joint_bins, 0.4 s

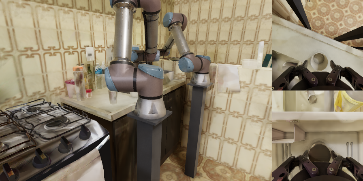R joints 65 -55 102 -136 -90 66, 609 -518 177, -1 0 -100, 100 -1 -1, 87. L joints 32 -68 120 -143 -90 -80, 374 31 194, 0 0 -100, -38 93 0, 87. Camera -404 1016 546, 59 -76 -28, -79 -61 0

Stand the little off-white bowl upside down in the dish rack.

128 125 127 133 128 128 255 128 136 129 119 128 128 255
